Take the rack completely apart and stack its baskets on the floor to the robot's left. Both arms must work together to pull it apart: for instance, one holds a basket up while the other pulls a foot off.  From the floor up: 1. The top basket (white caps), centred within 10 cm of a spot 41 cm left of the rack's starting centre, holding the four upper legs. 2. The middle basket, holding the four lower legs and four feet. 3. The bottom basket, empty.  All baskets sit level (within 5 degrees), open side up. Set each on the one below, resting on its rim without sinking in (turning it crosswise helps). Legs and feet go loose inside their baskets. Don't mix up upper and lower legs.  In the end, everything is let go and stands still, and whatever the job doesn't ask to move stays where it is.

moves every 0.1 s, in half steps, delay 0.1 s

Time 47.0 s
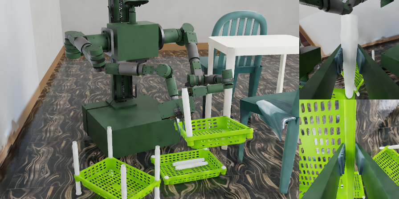C520 R538668599523588459403519487017e441600649 L526639652402509482485530594022e577650744

L495478527483470507490
R496502495 L493478526485466510490e474586577
R496502495 L491482520490468510490e477574576
R497502494 L494484519491468509490
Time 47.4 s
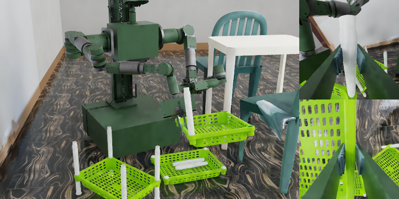C520 R538668599523588459403519488017e441600649 L526632658410500456460541582023e568670760

R494502494 L493480517494466511490
L496492516497464510490
L496482520494464511490e455548574
L503462549500478500490e513528551
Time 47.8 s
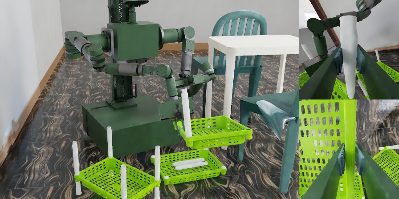C520 R537669598522588459402518488017e440601648 L525628661426491433436540566022e560679772

L511446581508496489490
L510466549506500489490
L501492510
hold
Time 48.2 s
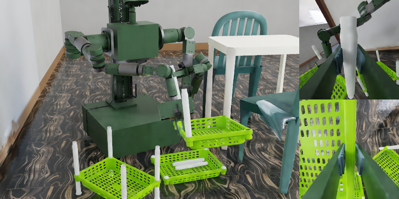C520 R537669598522588459402518488017e440601648 L527621670428498431436541566022e563682777

L496498503
L496498503
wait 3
L495516493503500499490e502500501
L487560474514500492490e505500503
L477622458529500484490e511500501
